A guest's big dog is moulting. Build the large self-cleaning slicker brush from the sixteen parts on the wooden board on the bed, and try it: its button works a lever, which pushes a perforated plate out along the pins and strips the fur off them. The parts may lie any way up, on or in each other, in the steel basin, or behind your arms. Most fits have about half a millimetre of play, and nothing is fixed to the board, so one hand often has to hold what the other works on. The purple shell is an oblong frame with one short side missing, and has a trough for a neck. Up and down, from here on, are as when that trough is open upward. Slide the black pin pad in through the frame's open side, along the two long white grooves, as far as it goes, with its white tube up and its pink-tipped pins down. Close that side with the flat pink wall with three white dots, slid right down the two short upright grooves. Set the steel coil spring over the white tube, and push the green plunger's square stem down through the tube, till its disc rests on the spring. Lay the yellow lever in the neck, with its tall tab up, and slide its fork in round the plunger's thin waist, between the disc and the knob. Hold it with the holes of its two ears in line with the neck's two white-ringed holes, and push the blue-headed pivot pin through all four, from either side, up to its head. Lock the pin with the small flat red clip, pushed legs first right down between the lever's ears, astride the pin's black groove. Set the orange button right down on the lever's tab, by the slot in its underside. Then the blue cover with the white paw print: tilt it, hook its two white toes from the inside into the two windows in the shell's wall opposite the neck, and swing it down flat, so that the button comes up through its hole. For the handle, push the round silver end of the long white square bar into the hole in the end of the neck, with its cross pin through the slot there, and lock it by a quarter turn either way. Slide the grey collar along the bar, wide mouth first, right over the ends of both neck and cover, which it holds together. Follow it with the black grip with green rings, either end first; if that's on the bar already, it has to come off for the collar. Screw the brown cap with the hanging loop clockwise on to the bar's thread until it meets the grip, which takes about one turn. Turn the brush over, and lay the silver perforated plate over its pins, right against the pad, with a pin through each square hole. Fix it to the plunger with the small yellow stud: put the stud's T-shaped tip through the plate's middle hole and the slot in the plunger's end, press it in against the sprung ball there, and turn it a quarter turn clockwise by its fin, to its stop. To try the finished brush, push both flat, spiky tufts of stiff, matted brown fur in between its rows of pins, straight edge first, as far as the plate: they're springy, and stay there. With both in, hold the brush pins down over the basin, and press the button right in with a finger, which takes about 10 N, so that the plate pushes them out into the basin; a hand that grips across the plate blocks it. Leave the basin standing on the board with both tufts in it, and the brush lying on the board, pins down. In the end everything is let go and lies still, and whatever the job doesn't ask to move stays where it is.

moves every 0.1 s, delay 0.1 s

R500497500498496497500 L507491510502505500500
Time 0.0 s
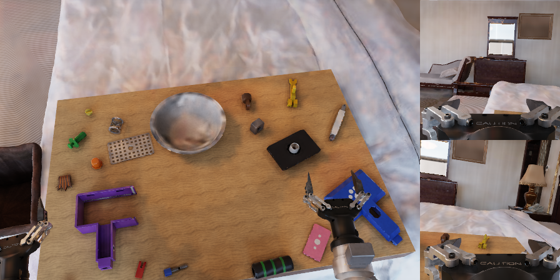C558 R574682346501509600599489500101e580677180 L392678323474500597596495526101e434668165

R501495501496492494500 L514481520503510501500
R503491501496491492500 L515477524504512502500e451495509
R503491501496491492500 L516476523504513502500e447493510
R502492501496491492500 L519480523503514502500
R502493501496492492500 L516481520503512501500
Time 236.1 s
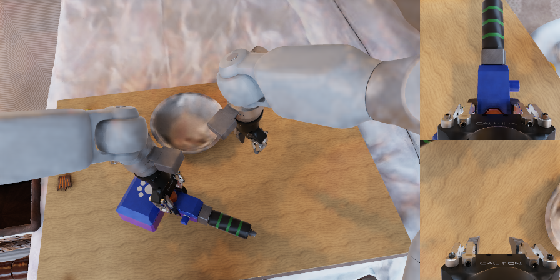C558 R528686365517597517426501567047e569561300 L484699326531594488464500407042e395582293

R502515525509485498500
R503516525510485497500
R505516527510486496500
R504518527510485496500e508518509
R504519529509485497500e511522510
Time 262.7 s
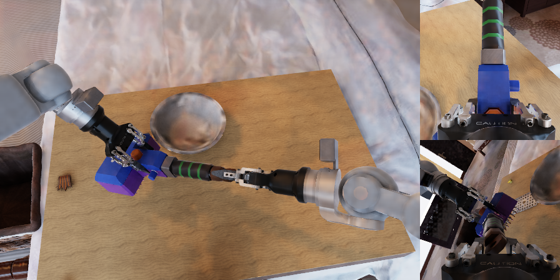C558 R504664333413539531545588515032e634597258 L467685347566571475464500407042e387592290

R499501501495502501490
R499501501
hold
hold
hold
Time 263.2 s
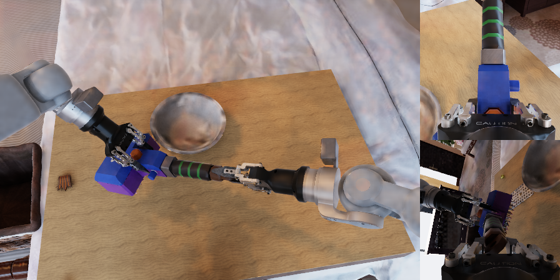C558 R504664333413539531544589510032e634597258 L467685348566571475464500407042e387592290

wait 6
R500500500500500500521
R500500500500500500521
R500500500500500500517
R500499500500500500505 L498501501
L498501501
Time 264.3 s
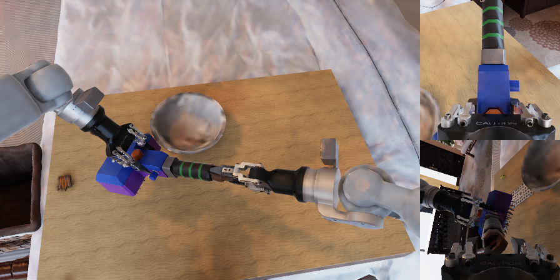C558 R504665333413539531544589510051e634597258 L468684347566571474464500407042e387592290

L498501501
L498501501
R500499500520491493500
R500500500539482486500
R499498501544480485500
R500499500544480485500
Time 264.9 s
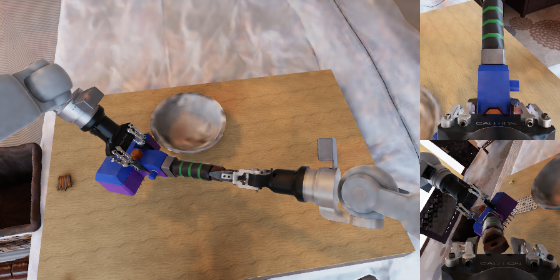C558 R504665333414540531550565557051e633597258 L467684348566571475464500407042e387592290

R500499500544480485500
R500500500544480485500
R499500499544480485500
R500500499544480485500
R500499500544480485500
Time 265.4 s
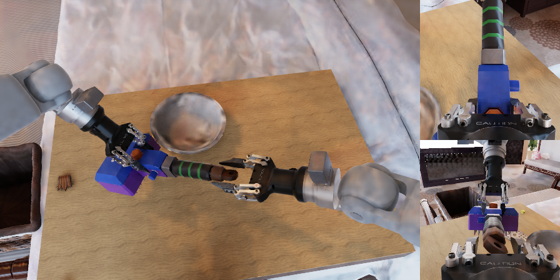C558 R504665333414539531526482595051e633595259 L467685348566571475464500407042e387592290

R500500500544480484500
R500500500544480484500
R499499500544480485500
R499500500544480485500
R500501499544480484500
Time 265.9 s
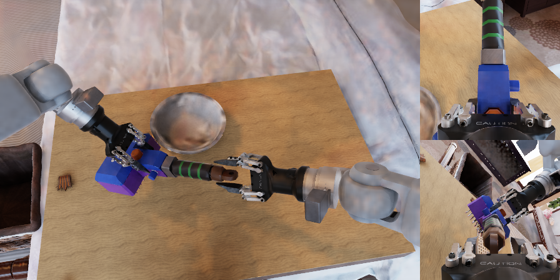C558 R504664333414539532479415548051e633594259 L467685348566571475464500407042e387592290

R500501499544480484500
R500500500544480485500
R500500500524489492500
R501501500504498498500
R501501500500500500466
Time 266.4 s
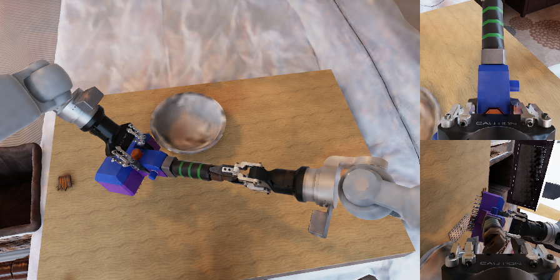C558 R504664333414539532456411490051e633594259 L467685348566571475464500407042e387592290

R500501500500500500466
R501501500500500500475
R501501500500500500486
R501501500500500500486
R500501500500500500486
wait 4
R500500500487506504490
R499501500474512509490
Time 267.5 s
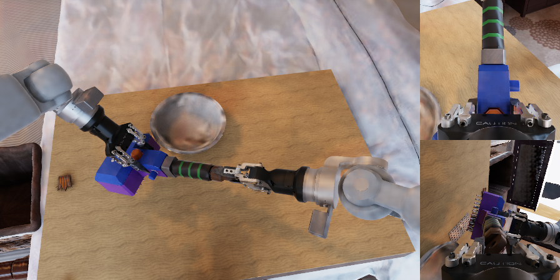C558 R504665333414539532459409499032e633594260 L467685348566571475464500407042e387592290

R497501500470513510490
R496502500470512510490
R497501500471512510490
R498501499471513510490 L502499499
R498500498470513510490 L502499499
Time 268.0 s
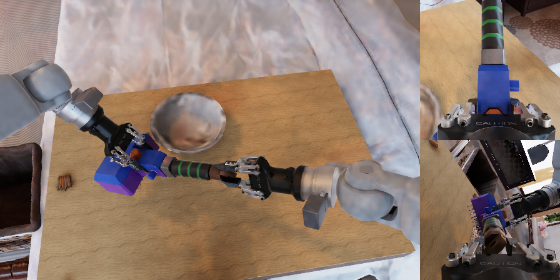C558 R503665334414539532484419557032e632594261 L467685348565571475464500407042e387592290

R499500498470513511490 L502499499
R499499499471513511490 L502499499
R500500498471513510490 L502499499
R500499498470513510490 L502499500
R500499499470513511490
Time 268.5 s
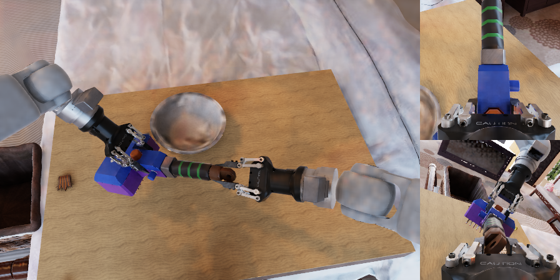C558 R503665333414540532516463591032e632594260 L467685347565571475464500407042e387592290

R499499500471513511490
R499500500471513510490
R499500499470513510490
R500499499470513511490
R500499499470513511490
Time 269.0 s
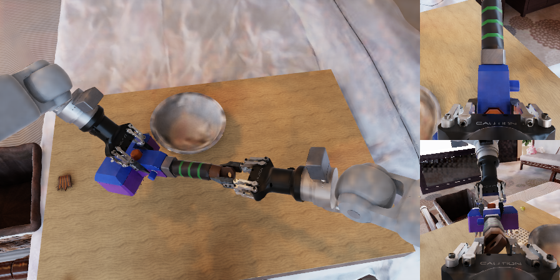C558 R503665333414539531542522588032e633596260 L467685348566571475464500407042e387592290

R499499499470513511490
R499500500471513510490
R499500500471513510490
R500499500470513510490
R500499500470513510490
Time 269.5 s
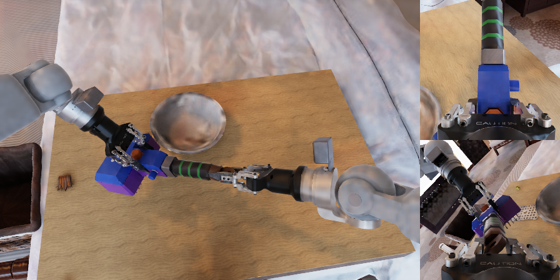C558 R503665333413539531550572549032e633597259 L467685348566571475464500407042e387592290

R500500500471514510490
R500500500471514511490
R500500500484508506490
R501501500496501501490
hold
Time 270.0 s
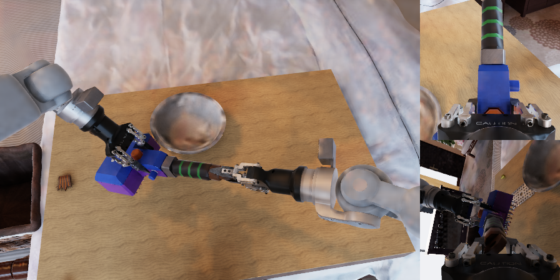C558 R503665333413539531544589511032e633598259 L467685348566571475464500407042e387592290

R500501501
R500500500
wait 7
R500500500495502502490
R500500500490505504490
R500500500488505504490
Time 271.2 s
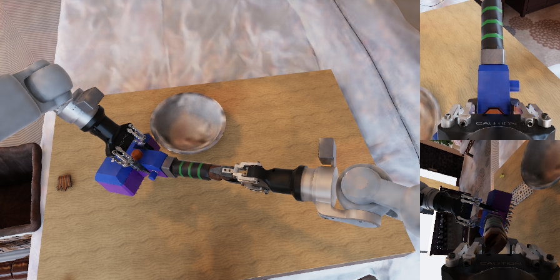C558 R503665333413539531541591502032e633598259 L467685347566571475464500407042e387592290

R500501500488505504490
R500500500500500500490
R500500500500500500490
R500500501497501501490
hold
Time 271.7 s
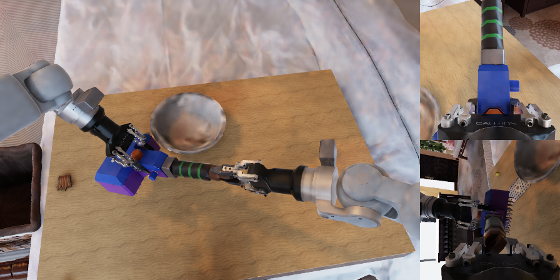C558 R503665333413539530538592492032e633598259 L467685347566571474464500407042e387592290

hold
hold
hold
R500500500500500500514
R500500500500501500513
R500499500500501500510
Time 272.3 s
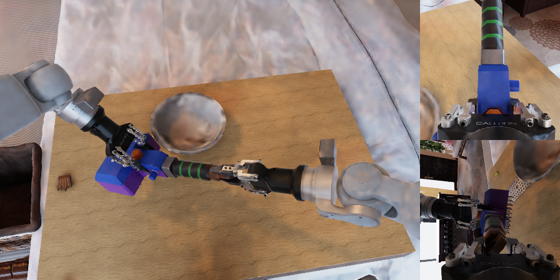C558 R503665334413539530539592492041e633598259 L467685348566571475464500407042e387592290

R499498499
hold
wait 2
R513494497
R525488492
R529487496505500498500
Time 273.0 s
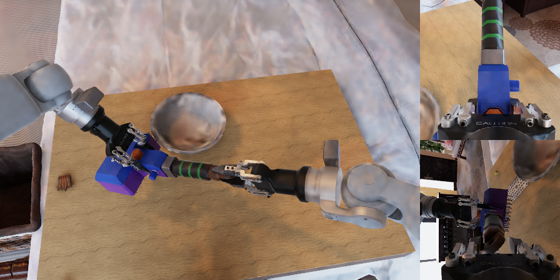C558 R508663331413539530539592492043e635599253 L467684348566571475464500407042e387592290

R527488501509500496500
R525490505513500493500
R524490507516500492500
R522490507516499492500 L506494493501494495490
R522491507516498492500 L513488486502488490490e474497469
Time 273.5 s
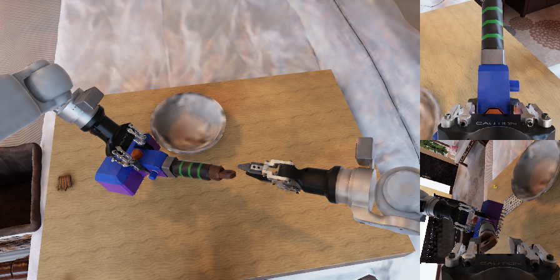C558 R521659333418542539550585513043e639606236 L468684348568570478468502405042e385592287

R521491506516497492500 L515486479502486488490e470499462
R520491505516497493500 L518487478501486489490
R518493504516496493500 L518488480500486489490
R517494502516495493500 L519489482500486489490
R515496502515493493500 L518491483499485490490
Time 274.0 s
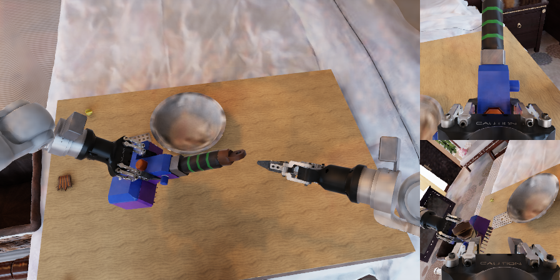C558 R530655335421542545560568541043e639612227 L475678341583555502496509400042e372594270

R514498502514493492500 L518491483498485490490
R512500502513492492500 L519492484497485490490
R509500501513491492500 L519493484497485491490
R508503502512490491500 L519495484496485493490
R506503501512490491500 L520496485495485493490
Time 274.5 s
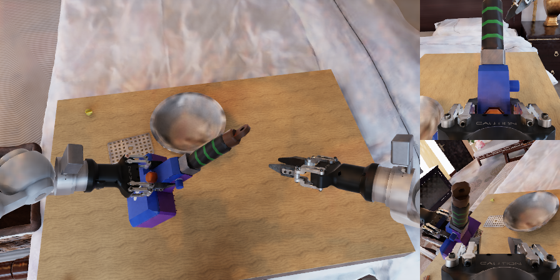C558 R535656335420544542560546566043e639613224 L482675336586543526528503404042e365600256

R507505501511490490500 L520496486494485494490
R506506500510489490500 L519498486493485495490
R507506502510489489500 L520499487492485496490
R507508502510490488500 L521501487492485497490
R508508502509490487500 L522502488491486498490
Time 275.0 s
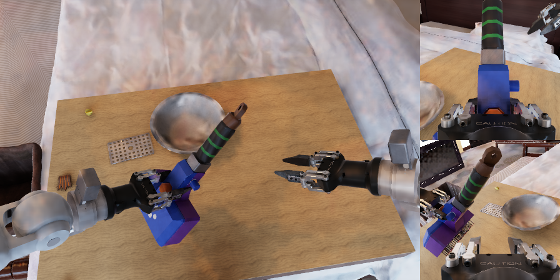C558 R539660334422552535551520583043e639611228 L490675333577542548557489418042e364602254

R509508501509490487500 L522502489490487499490
R511508503509491487500 L522503492490488501490
R512509503508492486500 L522504493490489502490
R514509504508492485500 L523505495490489503490
R515509504507492485500 L522507497489490504490
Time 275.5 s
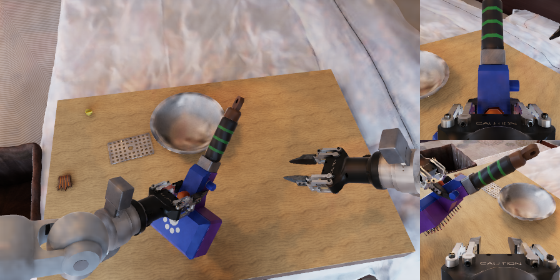C558 R545665335432566532539495592043e639608231 L497679332560556557577477441042e372599271

R518509504507493485500 L523508499488492505490
R520509505507494484500 L522509504489492506490
R521508505507495484500 L520510508489492507490
R522507505507496483500 L520513509488493508490
R524507505506497483500 L520515512489496510490
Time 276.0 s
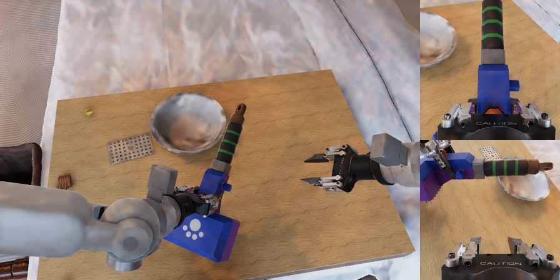C558 R557671337451580535525474593043e639607233 L505687332542576549589476461042e391594293

R525507505506497484500 L519516514489497511490
R519506504504498488500 L518518517488498512490
R512504501502500492500 L518520519489499512490
R506502500501500496500 L517523522490500512490e544518526
L516526521490502513490e542527523
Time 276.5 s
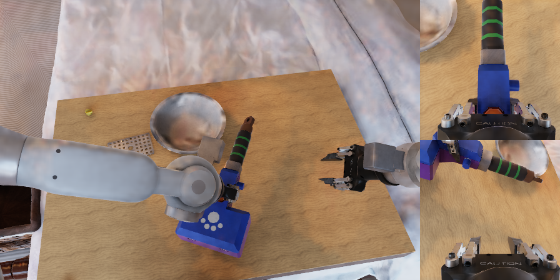C558 R565673339467586539516464592043e639607233 L513698338521593531594490467042e413594308

L512517515493501507490
L510515513496501505490
L507518512496502506490e518525509
L507520510496502506490e517531508
L506513507497500502490
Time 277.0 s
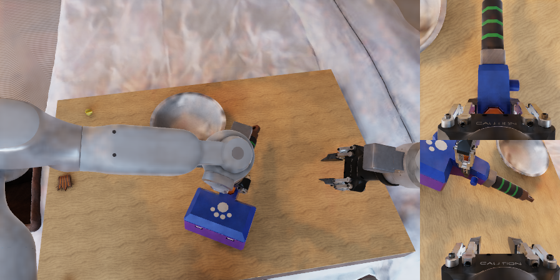C558 R565673339467586539516464592043e639607233 L516708344509598520594499465042e425604314

L505509504
L503510502
L503511500500501501490e501522500
L502510500e500522500
L503507499
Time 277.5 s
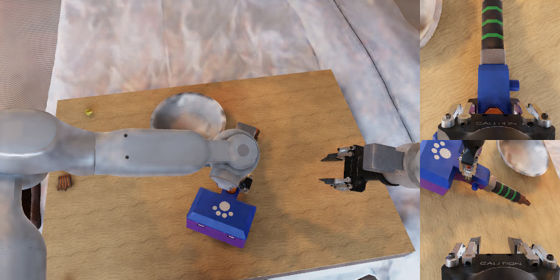C558 R565673339467586539516464592043e639607233 L517713345507598519594500465042e427611315

L502505501
L502506501
L502507500
L501506499
L501504499
